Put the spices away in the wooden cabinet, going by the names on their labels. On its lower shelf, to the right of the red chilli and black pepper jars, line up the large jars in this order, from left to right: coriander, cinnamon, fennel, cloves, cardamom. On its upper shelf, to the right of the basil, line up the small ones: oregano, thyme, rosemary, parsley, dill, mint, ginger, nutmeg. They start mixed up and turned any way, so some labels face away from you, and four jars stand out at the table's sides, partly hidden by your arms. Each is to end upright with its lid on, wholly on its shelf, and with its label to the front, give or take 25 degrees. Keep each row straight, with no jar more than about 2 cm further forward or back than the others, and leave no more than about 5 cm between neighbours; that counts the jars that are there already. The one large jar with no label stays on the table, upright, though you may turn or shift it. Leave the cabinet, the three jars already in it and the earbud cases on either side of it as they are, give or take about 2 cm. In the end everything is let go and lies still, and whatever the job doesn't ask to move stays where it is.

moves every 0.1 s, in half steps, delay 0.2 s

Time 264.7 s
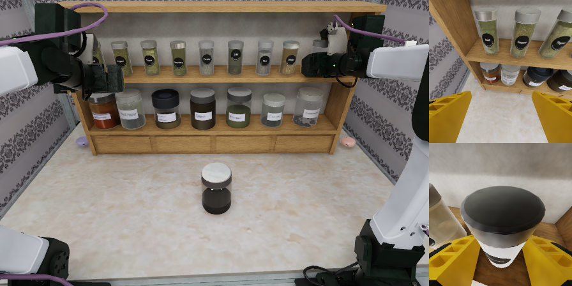C534 R576556436478529593597500523060 L427557399488548587599501514092

hold
hold
hold
hold
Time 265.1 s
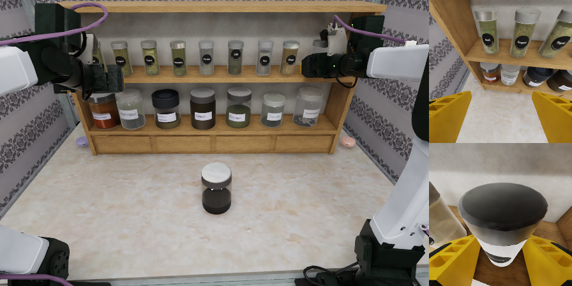C534 R576557436478530593597500523060 L427557399488548587599501514092

R501492472496496500500
R500486444494492501500
R510468406496492500500
R513448372500490500500
R524436367506494499500
R523440377508496497500
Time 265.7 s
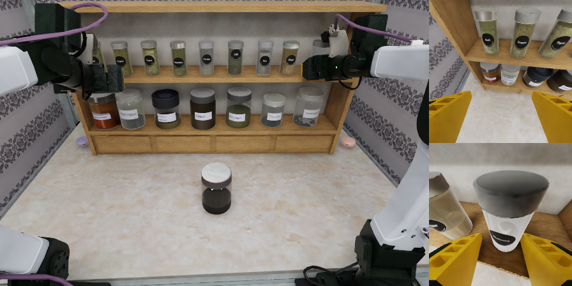C534 R576557429476534591597503524060 L427557399488548587599501514092

R521472415504496498500
R523500447500498496500
R517518474
R508522483496498496500
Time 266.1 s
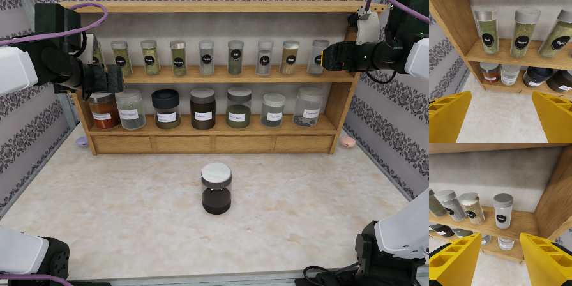C534 R581545413478528593597501523060 L427557399488548587599501514092

R500510484
R499506486502496496500
R499504486502496496500
R501504486502496496500
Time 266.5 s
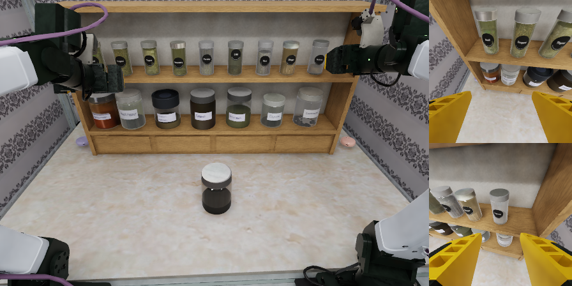C534 R582547412479530593598502522060 L427557399488548587599501514092

R501498486504496496500
R501492488
R499492492
R498496498
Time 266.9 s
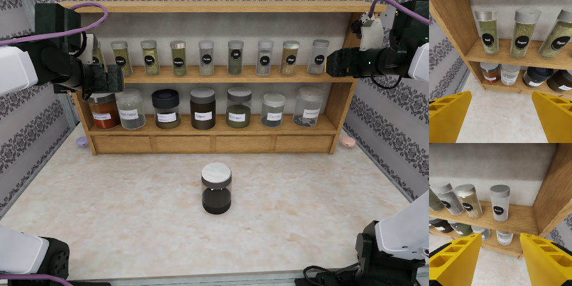C534 R582548411478531593597501523060 L427557399488548587599501514092

hold
hold
hold
hold
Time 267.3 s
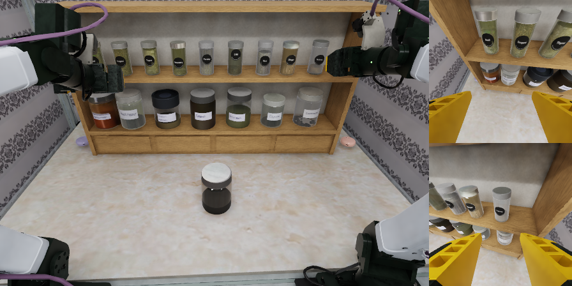C534 R582547410477530593597500524060 L427557399488548587599501514092

hold
hold
hold
hold
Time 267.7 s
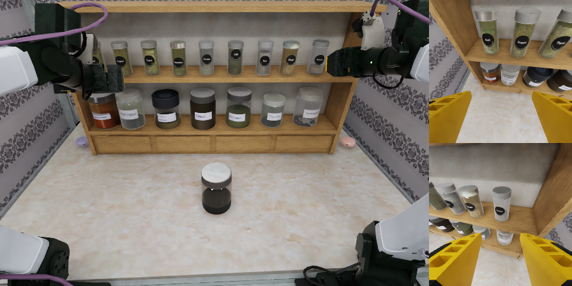C534 R582547410477530593597500524060 L427557399488548587599501514092

hold
hold
hold
hold
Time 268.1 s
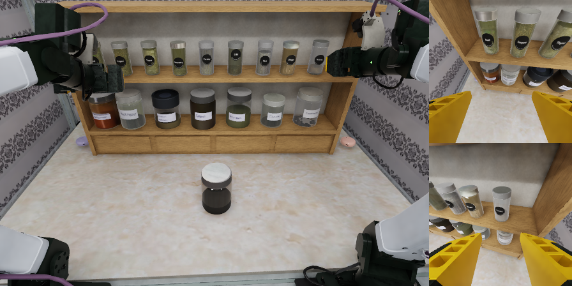C534 R582547410477530593597500524060 L427557399488548587599501514092

hold
hold
hold
hold
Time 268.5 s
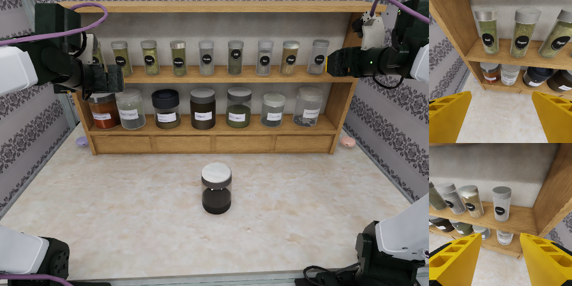C534 R582547410477530593597500524060 L427557399488548587599501514092

done
